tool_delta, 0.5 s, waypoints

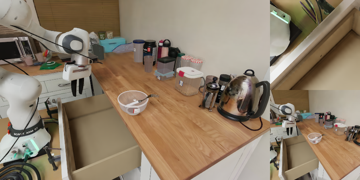R -333 415 730, -17 96 -22, 27 26 93, 44. Camera 484, 0 48 88, 100 0 0

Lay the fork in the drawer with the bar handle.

R378467424479511610501
